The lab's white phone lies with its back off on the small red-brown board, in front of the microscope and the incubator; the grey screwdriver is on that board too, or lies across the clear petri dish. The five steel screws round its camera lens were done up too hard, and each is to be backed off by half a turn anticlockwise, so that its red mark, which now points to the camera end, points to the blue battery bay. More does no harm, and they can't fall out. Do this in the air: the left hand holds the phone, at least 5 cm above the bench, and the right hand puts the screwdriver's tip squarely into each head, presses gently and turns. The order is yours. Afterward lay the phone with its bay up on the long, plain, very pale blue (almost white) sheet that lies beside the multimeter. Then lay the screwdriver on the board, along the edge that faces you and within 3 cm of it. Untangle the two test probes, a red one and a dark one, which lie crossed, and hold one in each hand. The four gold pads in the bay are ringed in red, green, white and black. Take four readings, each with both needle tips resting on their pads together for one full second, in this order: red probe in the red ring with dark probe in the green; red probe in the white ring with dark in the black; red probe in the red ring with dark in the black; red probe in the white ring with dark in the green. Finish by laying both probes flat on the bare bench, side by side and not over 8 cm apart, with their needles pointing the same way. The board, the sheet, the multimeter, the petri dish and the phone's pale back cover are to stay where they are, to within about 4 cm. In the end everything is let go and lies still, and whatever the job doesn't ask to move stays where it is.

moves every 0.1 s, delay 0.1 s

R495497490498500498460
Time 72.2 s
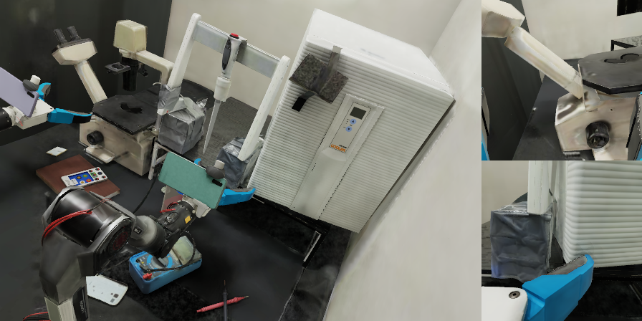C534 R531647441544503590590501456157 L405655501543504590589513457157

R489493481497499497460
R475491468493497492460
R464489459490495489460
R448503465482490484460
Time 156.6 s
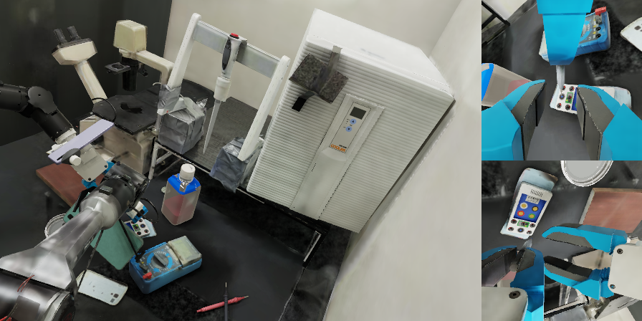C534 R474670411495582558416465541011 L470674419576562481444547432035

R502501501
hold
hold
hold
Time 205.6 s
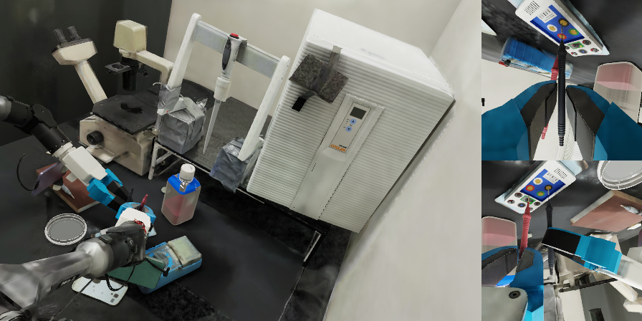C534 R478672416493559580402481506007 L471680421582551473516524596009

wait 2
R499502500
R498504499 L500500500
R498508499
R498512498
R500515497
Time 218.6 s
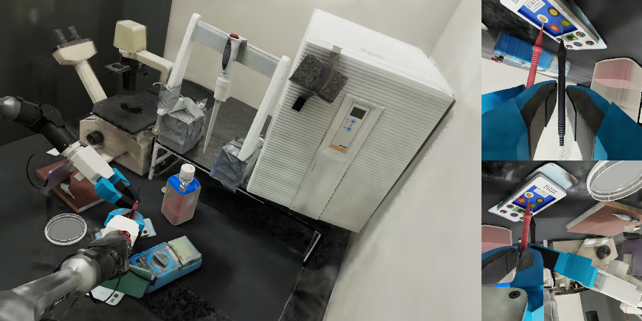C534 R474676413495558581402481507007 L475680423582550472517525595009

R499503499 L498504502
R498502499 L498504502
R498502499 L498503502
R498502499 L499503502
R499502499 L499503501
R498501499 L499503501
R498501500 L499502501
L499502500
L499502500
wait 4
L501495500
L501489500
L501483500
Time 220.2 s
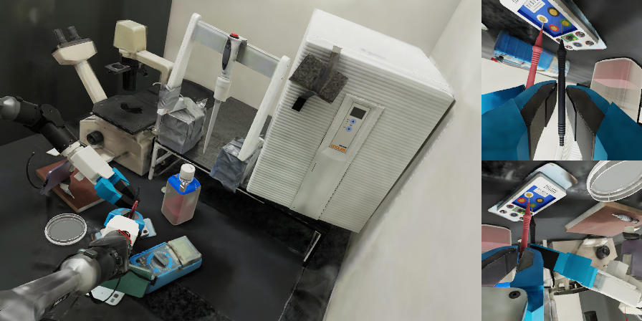C534 R474676413494558581402482506007 L475680424582551473517525595009

L501478501
L503479499
L504480497
L505479495499500497492
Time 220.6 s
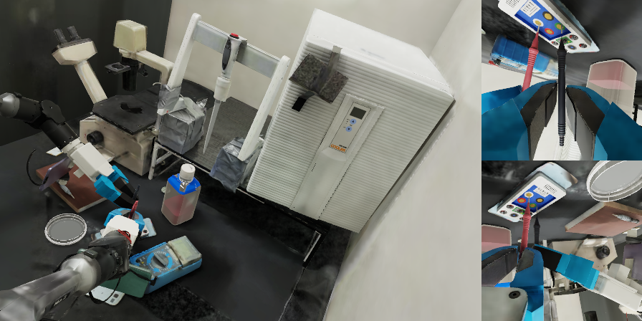C534 R474676413494558581402482506007 L474680425580554474515523596009

L505479495499501497492
L505482496498501496492
L505487496498501496492
L503491495498501497492
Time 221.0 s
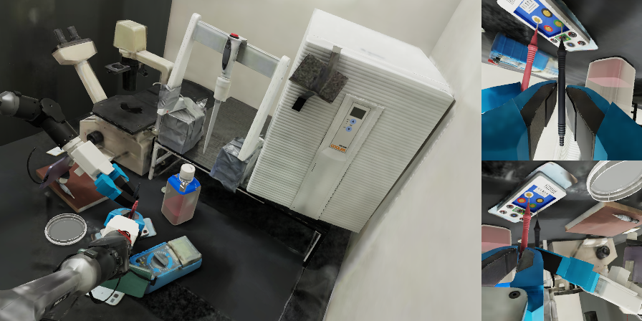C534 R474676413494558581402482506007 L474678426580554474515523596009

L503492496
L502493496
L502493496
L502493496
L502493496
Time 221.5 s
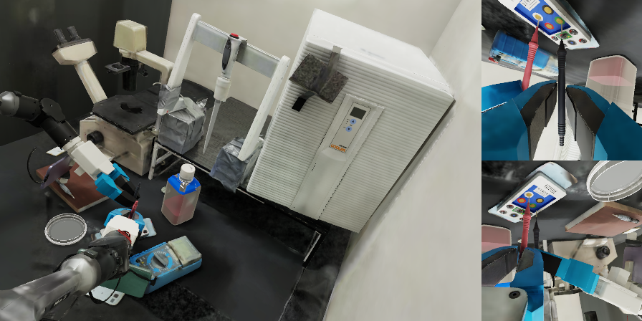C534 R474676413494558581402482506007 L474678425581553474515523596009

L502494497
L501496498
L501497500
hold
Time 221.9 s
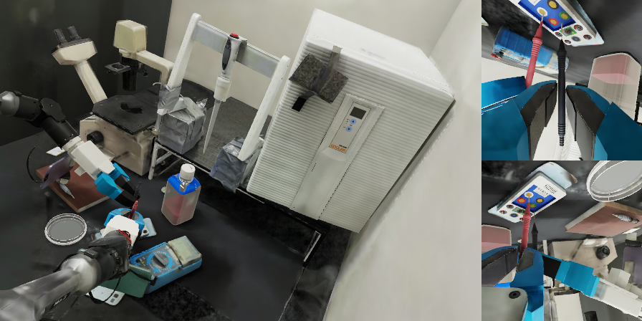C534 R474676413494558581402482506007 L475677424581552473516525596009

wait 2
L500501501
L500504500
L500507500
L500510500
L499514500
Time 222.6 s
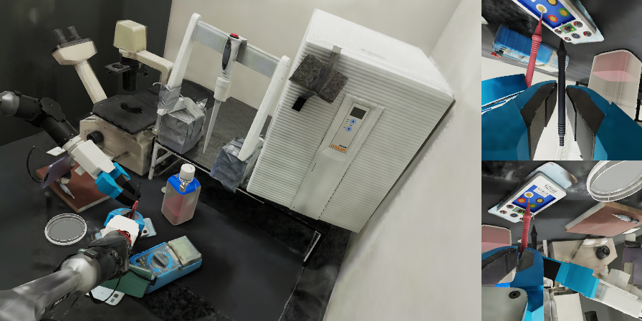C534 R474676413494558581402482506007 L475676425582551473517524596009

L499517501
L498518502
L498516503
L498513503
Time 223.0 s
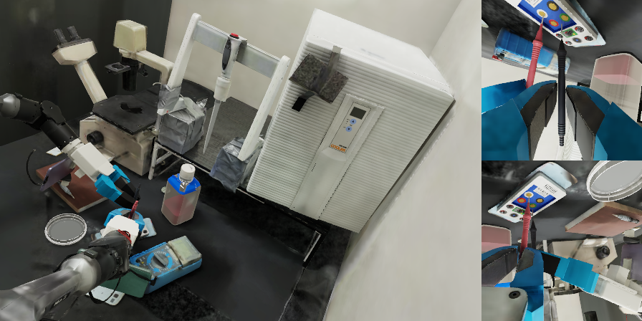C534 R474676413494558581402482506007 L475678424582551472518524595009

L498511502
L499509502
L499509502
L499509502
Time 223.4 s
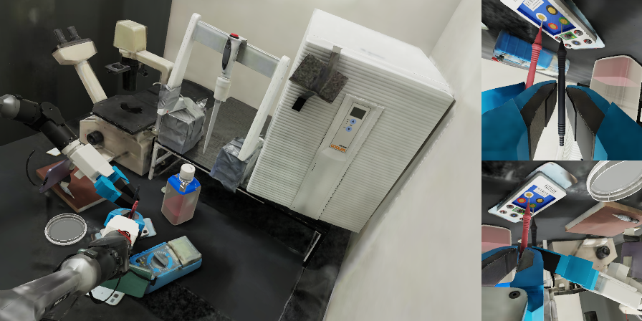C534 R474676413494558581402482506007 L475679424582551472518524595009

L499509502
L499508502
L500505501
L499504501
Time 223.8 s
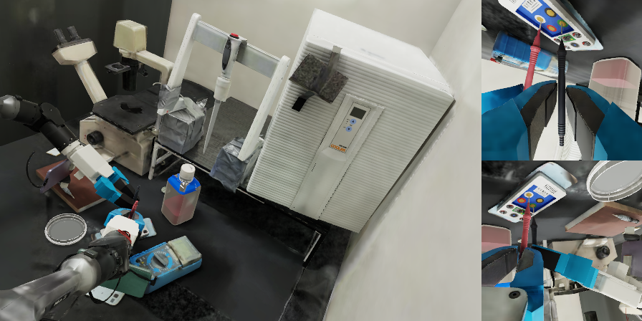C534 R474676413494558581402482506007 L475680424582551473517524596009

L499504500
L499504500
L499504500
L499504500
L499503500
L499503500
L499503500
L500503500
L500503500
L500502500
L500502500
L500502500
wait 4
R501494501 L500496500501500500492
R501489502501500500494 L501490500
R501476503506500498494 L501478500503500497492
R501465503510499496494 L501466500506500495492
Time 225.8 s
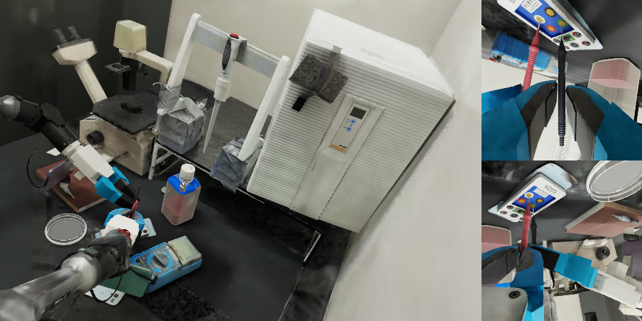C534 R473676412494559581402482506007 L475680425582551473516525596009

R502458503513500496494 L500457500508501493492
R504455503514501495494 L501449498508501492492
R503465502510499494494 L501455496511504493492
R503476501506498493494 L500464497514506494492
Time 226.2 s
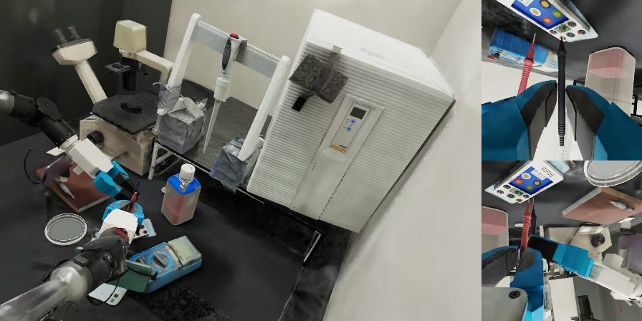C534 R473667412495551586401485503007 L474675426583552477516517597009

R502482500503493485494 L497472501528513496492
R501480499502489478494 L494475504540520498492
R501478498501483469494 L492478508550525500492
R501479497499480463494 L490480510554528501492
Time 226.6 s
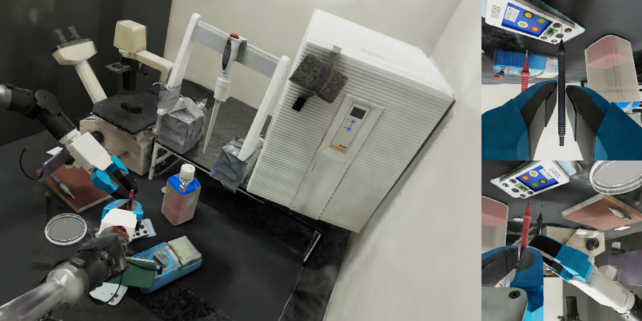C534 R472666411494553585400499493007 L472674427578559480532489594009

R500481496497476459494 L490485510553531504492
R501482497496474457494 L491489512552531505492
R500486497494472458494 L492493514551532508492
R500489498494472459494 L492499514549533510492
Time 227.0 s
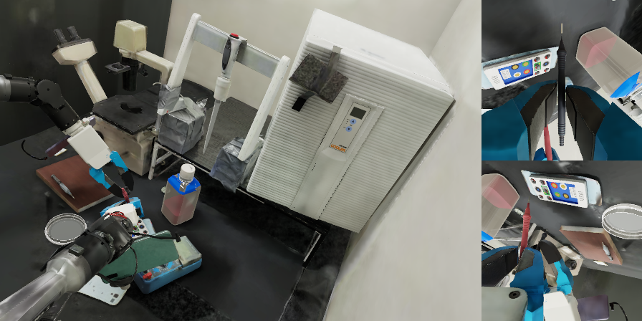C534 R471663409496561579415539465007 L467676431568573492563447556009

R501493499493472460494 L494502518547534512492
R501495500493471461494 L495507520545535514492
R502495501493471461494 L495513522543535517492
R502497502492470461494 L496516523542536518492
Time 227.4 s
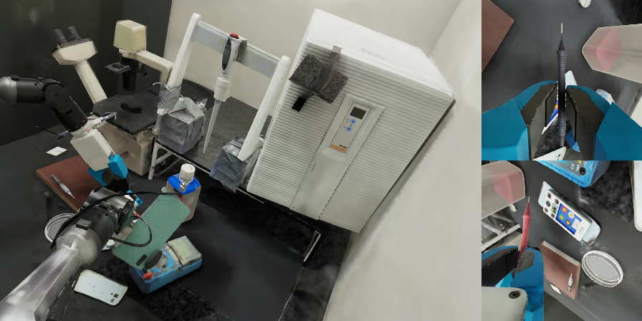C534 R471665407499572569456562435007 L463683437554584506584446495009

R503497504493470461494 L498518524538535520492
R503499505493470462494 L499519525536535520492
R503501505494470462494 L501516521528527516492
R503502505494470462494 L502512517521521512492
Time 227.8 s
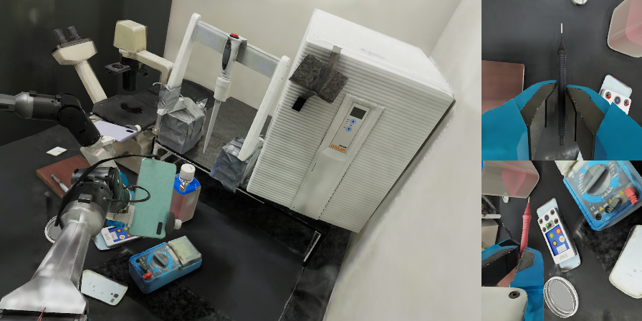C534 R471669406508579560510559420007 L461695445539589522580479443009

R503503506494471463494 L504507511512511505492
R503502507495472464494 L503505506506505501492
R503501508496477469494 L503502502
R503500507497481474494 L504501500
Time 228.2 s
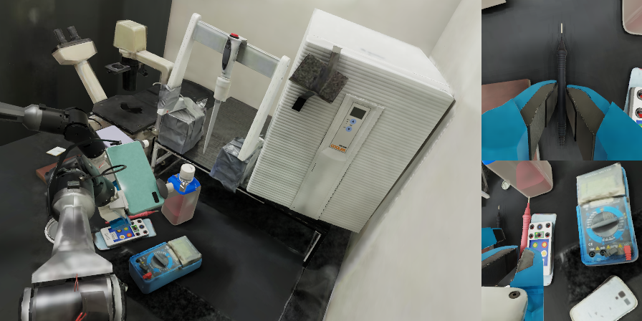C534 R472673406521580557557537427007 L461701448535589529571495430009

R503500505498487482494 L503500499
R503499503499491487494 L500501498
R502498502500495493494 L498501496
R502497502501497497494 L498501496
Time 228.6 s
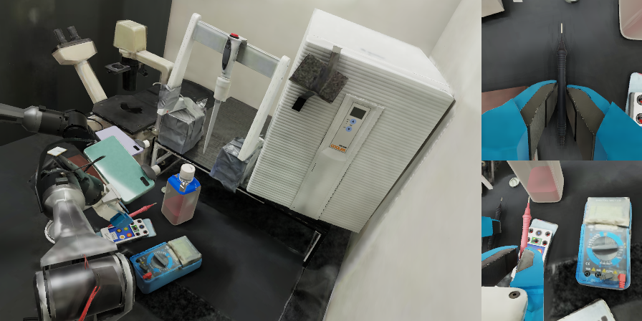C534 R472674407528577558574521436007 L463701449537588530570495429009

R501496501 L497501496498499500514
R500496501 L497501496498499501513
R500495502 L496501496498498501509
R500495502 L494502496498498501500
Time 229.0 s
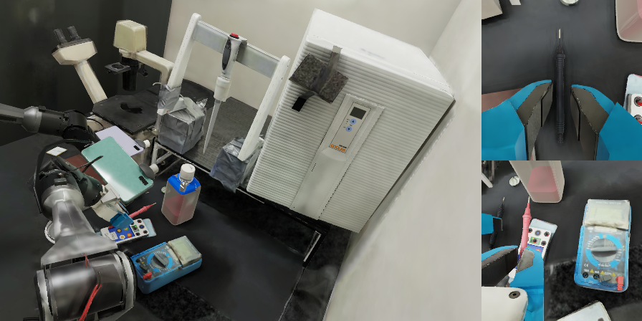C534 R472674407529577558575519437007 L463701449538587530570494429020

R500495502 L494502496498498501500
R500496501 L495503497
R500497501 L495502497
L495502497
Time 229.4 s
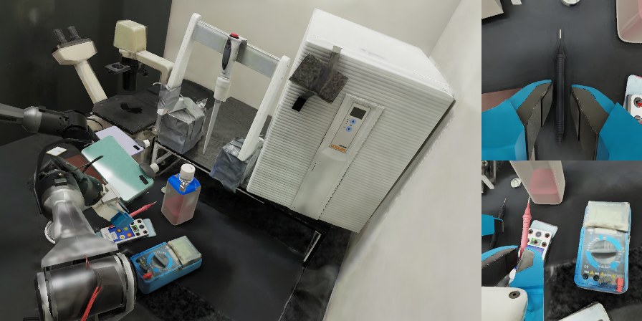C534 R472674407529576558576520437007 L463701449538587530571494429020

L495497497
L495492497
L496481498
L499469499
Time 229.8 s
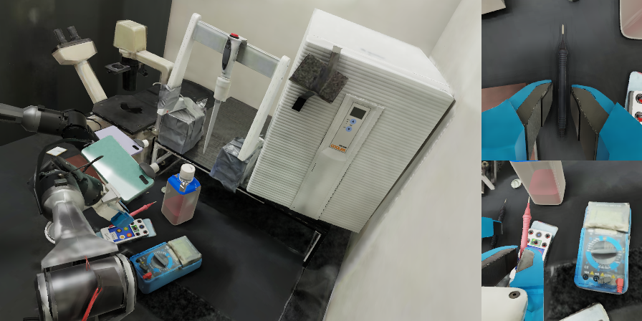C534 R472673407529576559576520438007 L461701448536589530571494430020

L492462507498502498500
L487456516498504495500
L473455528496506490500
L459455539495505487500
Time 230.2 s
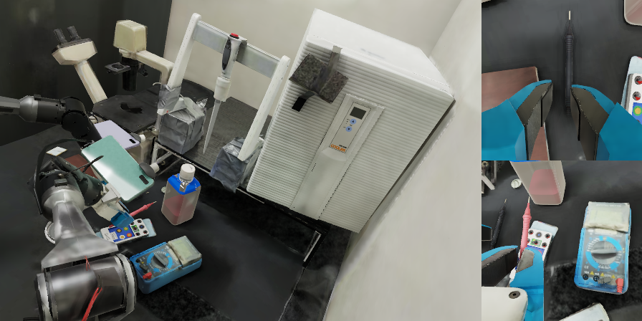C534 R472673407529576559576520438007 L455696447533592522571492430020

L457459540496505485500
L460466535498504486500
L474474525501504488500
L487477518503503490500
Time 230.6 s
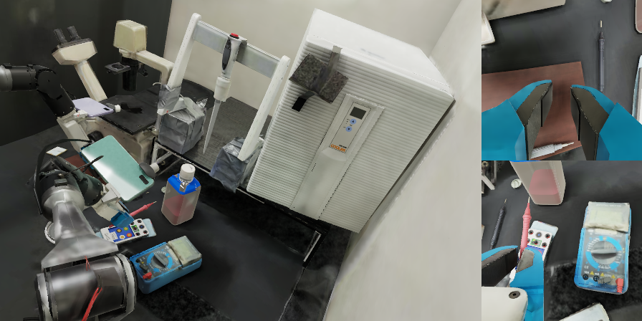C534 R472673407529576559576520438007 L438688458544589512568476430020

L498479513504502493500
L503481511505501495500
L506482510505500496500
L506481511506500496500
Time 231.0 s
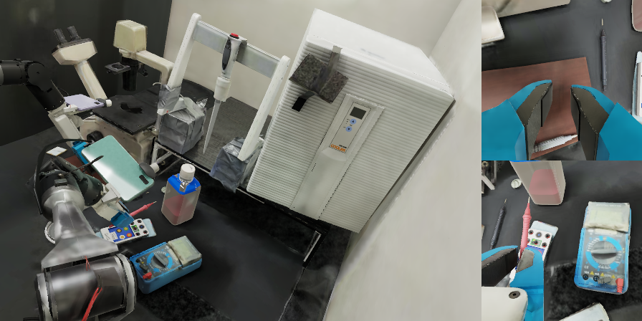C534 R472673407529576559576520438007 L435687459548587509565472429020

L506482511506500496500
L506482511505500496500
L506484511505500496500
L505488510504499497500
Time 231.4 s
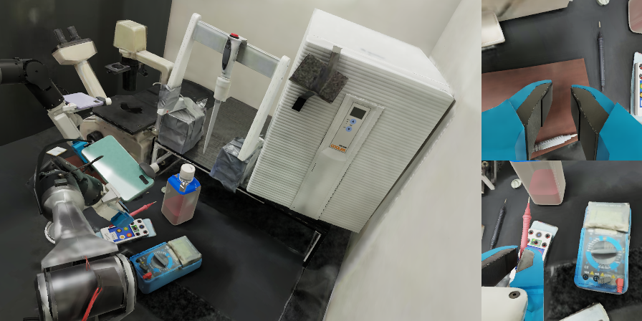C534 R472673407529576559576520438007 L435685459549587510564473428020

L503491509503499498500
L502494507
L501497504
hold
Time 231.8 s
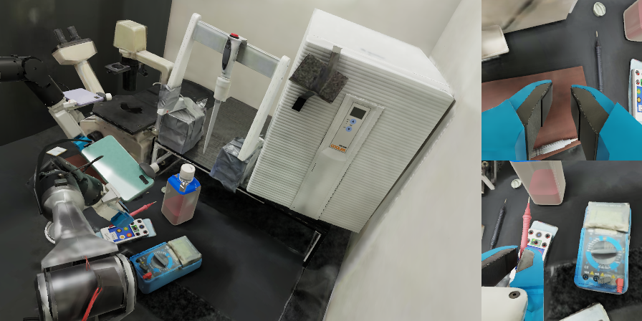C534 R472673407529576559576520438007 L436683462551585513564473428020

hold
L499502500
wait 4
R499502504499501499494
R497503509
R493510524496502497494
R490515538494503496494
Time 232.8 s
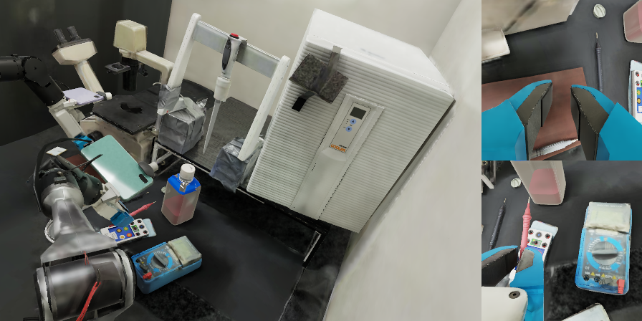C534 R472674409530576557576518437007 L436682462551585513564473428020

R489524552494505495494
R490530558494506495494
R494536556495506496494
R497538551496506497494
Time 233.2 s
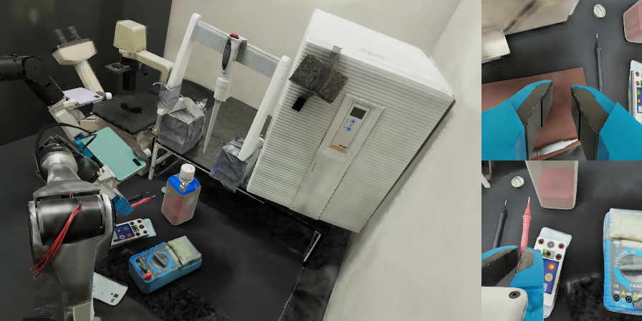C534 R469683425537579549574508433007 L436682462551585513564473428020

R500535538498505498494
R501531529499504498494
R501524517
R500519510
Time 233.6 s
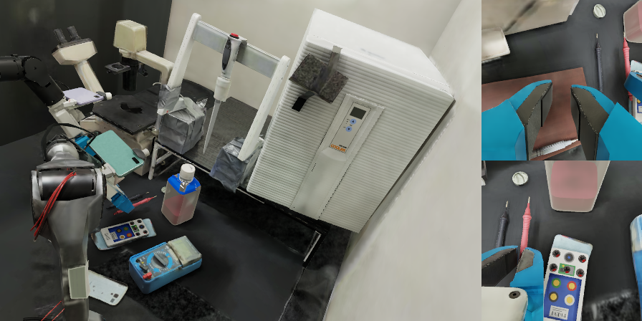C534 R468696437541579545571503430007 L436682462551585513564473428020

R501514505
R501513502
R502512500
R503511498
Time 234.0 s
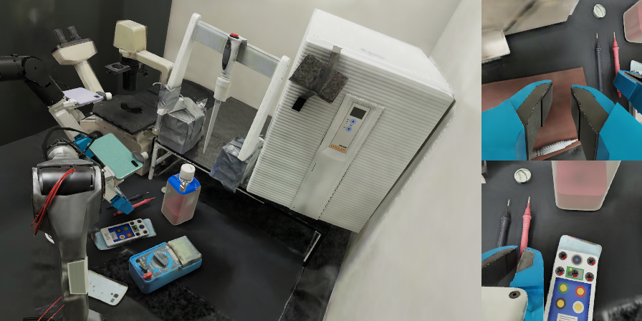C534 R467698439541579546571504430007 L436682462551585513564473428020

R503509497
R503507497
R503506497499501500515
R503505497499501500515
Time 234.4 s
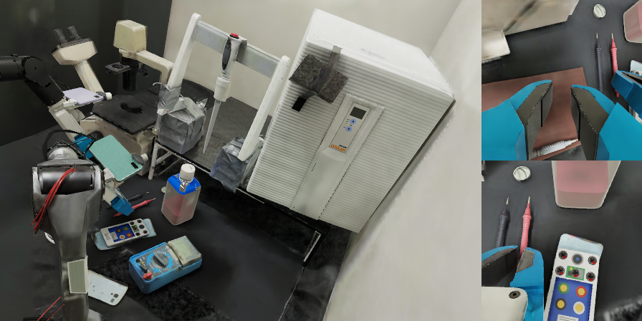C534 R467700439541579546571504430009 L436682462551585513564473428020

R503505497499501500510
R502505497
R501504498
R501502499
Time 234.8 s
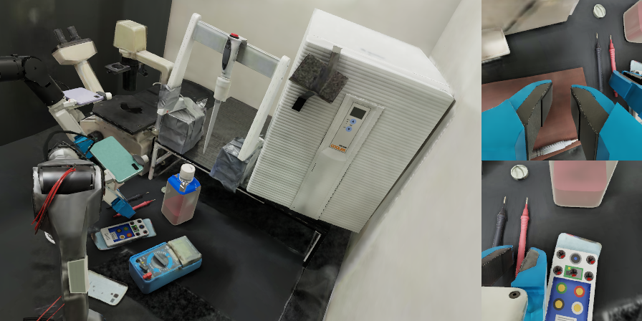C534 R468700439541579545571504429021 L436682462551585513564473428020

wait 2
R500494500
R500488500
R500475500
R500463500
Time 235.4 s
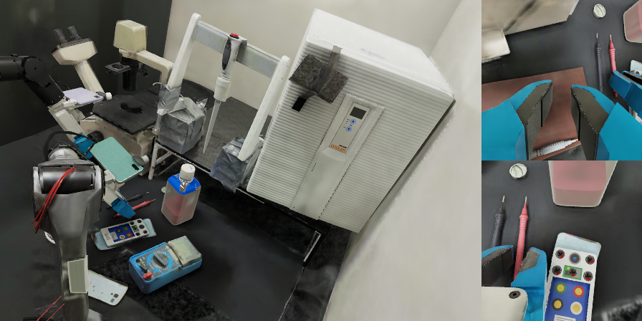C534 R468700438541579545571503430021 L436682462551585513564473428020

R502453494
R504450487
R505458484
R503468485
